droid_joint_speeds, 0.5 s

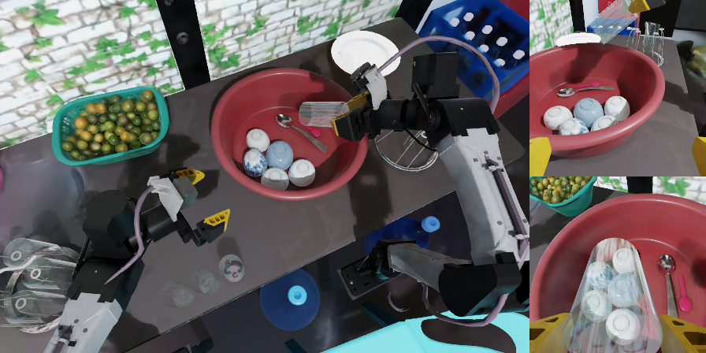R joints -20 69 72 -53 -42 -26, 317 -306 289, 67 48 -56, 46 -87 -19, 55. L joints -29 75 51 5 48 12, 269 18 268, 20 -95 -23, -98 -21 4, 92. Camera 41 4 808, 37 -17 -91, -41 -91 0

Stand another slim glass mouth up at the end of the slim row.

[0.77, 0.15, -0.60, 1.50, -0.71, 0.87, 0.53, 0.12, 0.21, -0.08, 0.88, 0.28, -0.27, 0.00]
